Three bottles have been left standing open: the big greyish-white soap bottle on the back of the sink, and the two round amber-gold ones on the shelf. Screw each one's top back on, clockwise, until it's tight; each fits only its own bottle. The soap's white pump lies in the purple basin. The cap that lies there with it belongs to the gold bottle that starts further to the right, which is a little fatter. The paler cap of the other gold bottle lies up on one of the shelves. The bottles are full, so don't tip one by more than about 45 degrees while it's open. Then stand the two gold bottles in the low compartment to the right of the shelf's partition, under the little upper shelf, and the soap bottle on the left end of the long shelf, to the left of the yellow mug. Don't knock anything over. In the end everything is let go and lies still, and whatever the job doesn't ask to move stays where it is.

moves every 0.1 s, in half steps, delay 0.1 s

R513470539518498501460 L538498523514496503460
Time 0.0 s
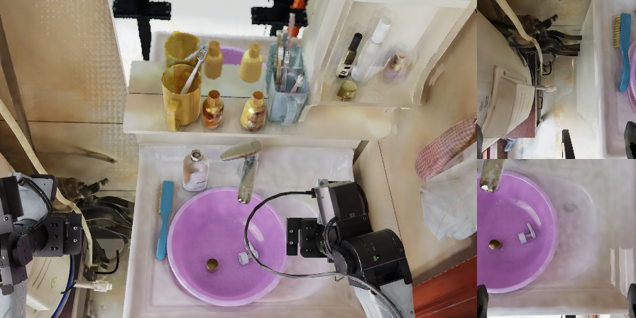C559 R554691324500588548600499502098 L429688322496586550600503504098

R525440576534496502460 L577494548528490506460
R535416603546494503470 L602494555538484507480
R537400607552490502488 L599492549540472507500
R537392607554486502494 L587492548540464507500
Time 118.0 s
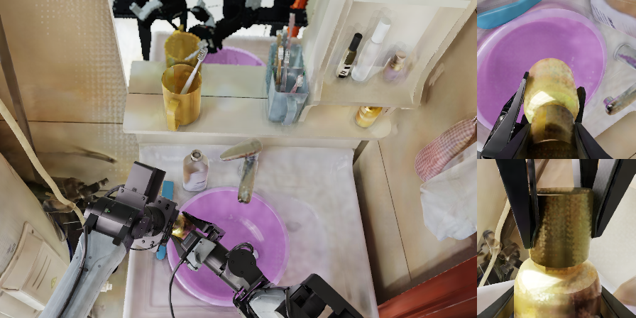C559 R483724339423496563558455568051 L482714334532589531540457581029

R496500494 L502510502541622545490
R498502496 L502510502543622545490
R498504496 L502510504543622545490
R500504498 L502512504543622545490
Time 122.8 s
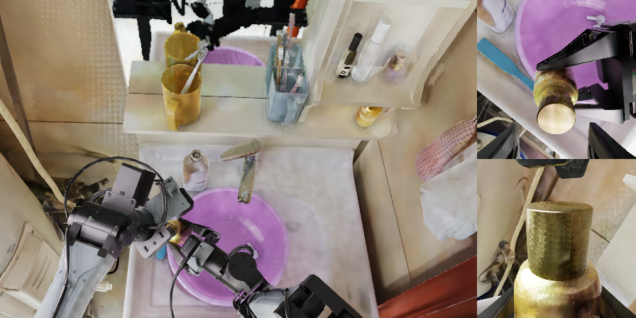C559 R483722334419493558556461573051 L480705330530589533564507424048

R667462546458550553490 L566586477505526482500
R673454554466554550490 L584612468503534482500
R670450556475556542490 L589620466503538480500
R672442564490560531490 L589618466501536482500
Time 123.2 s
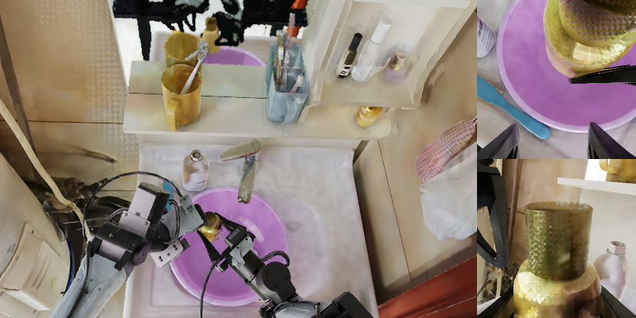C559 R506713338433485573574490567051 L491724330541583537553511416048

R674438568502562522490 L588618468499536484500
R675438573509564515490 L587618484488528493500
R673442570509564511490 L585620494478522502500
R672434568511564509490 L582610510475512508500
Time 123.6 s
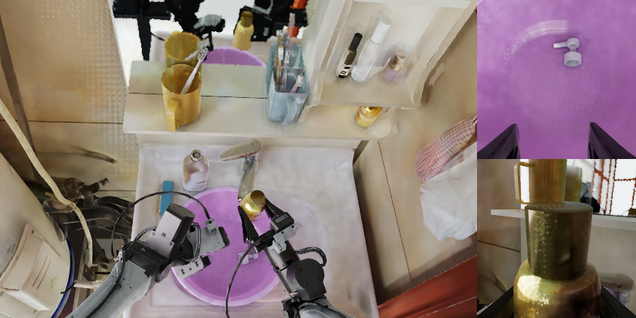C559 R526702345450476584586496550051 L504742329549581532541511409048

R672418568517562509490 L582594526477506508500
R674404568521562510490 L577570540488500503500
R674404564521562512490 L569560539494496500500
R652420561519556509490 L550548526494496498500
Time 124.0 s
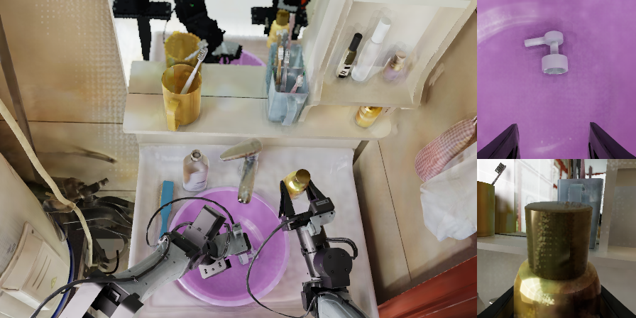C559 R548691355472467590596495528051 L515761332544587520535503406048

R636438562513550511490 L541538519496496498500
R604468563505540508490 L531520516496496496500
R580484560501534508490 L527510514498496496500
R561492550499528508490 L523500512498496494500
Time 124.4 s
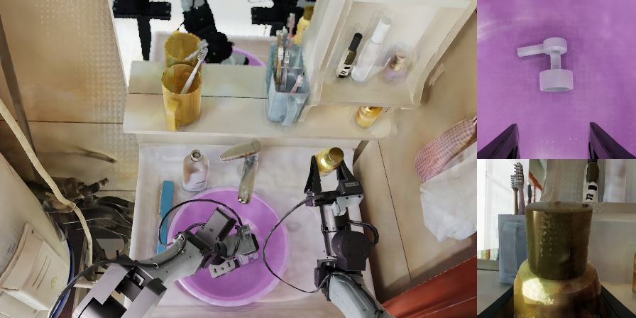C559 R561682363485459590599495515051 L520769334543588519535503406048

R555496542499526508490 L519496509498496494500
R556496532499526508490 L518494507496498494500
R556496526499526508490 L516492505496498496500
R555496520499526508490 L516492505496498496500
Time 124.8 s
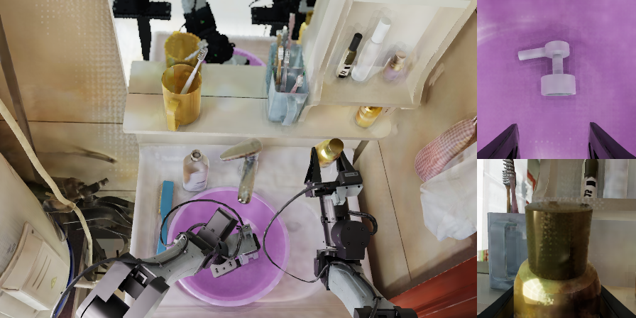C559 R561682368485459590599495514051 L521770335543588519536503407048

R555494516499526508490 L516492505496498494500
R555494516499528508490 L514492503496498496500
R555494516499526508490 L514492503496498496500
R555494516500526506490 L514492503496498496500
R553494516500526506490 L514492503496498496500
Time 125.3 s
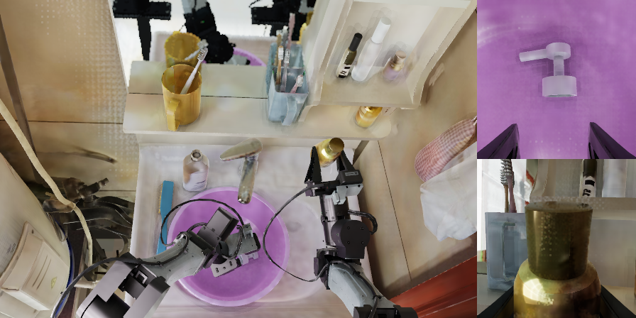C559 R562682368486459590599495514051 L521770335543588520536503407048

R553494516500526506490 L514492503496498496500
R553494516500526506490 L514492503496498496500
R553494516500526506490 L512494501
R553494516500526506490 L508500499
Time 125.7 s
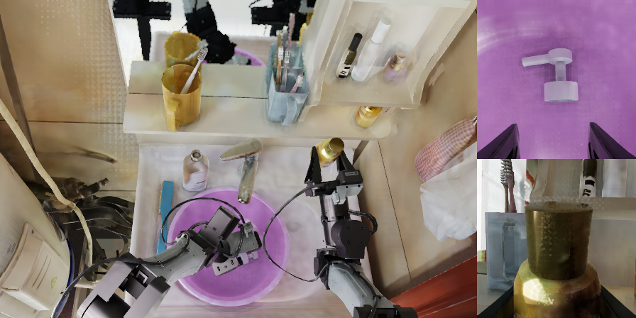C559 R562682368486459590599495513051 L522769336544588520537503407048

R549496514500524506490 L504502496
R539502509500520506490 L502500496
R526502506500514504490 L502498496
R520502503500512502490 L502498496
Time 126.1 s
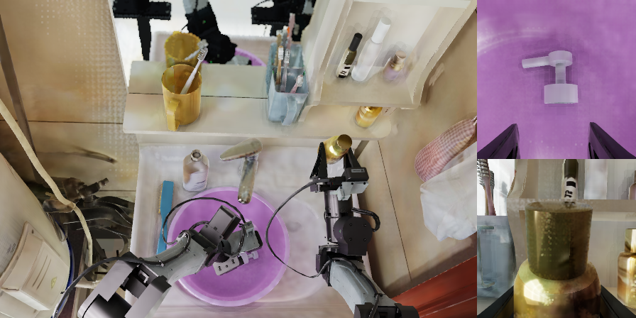C559 R566681370493459591600498507051 L522769336544588520537502407048

R518500501500510502490 L502498496
R518498501500510502490 L502498496
R516498501500508502490
R516498501500508502490
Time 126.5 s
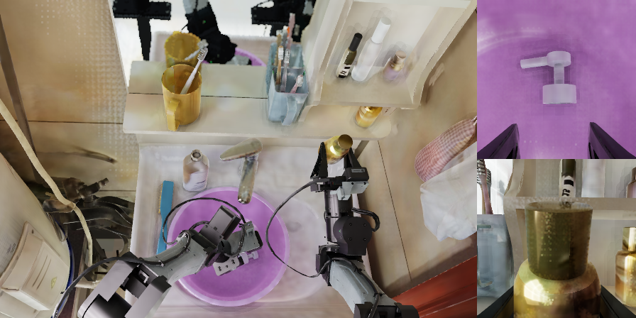C559 R566682370493459591600498506051 L522769336544588519537502407048

R516498501502508502490
R516498501502508500490
R516498501500508500490
R514498501500508500490
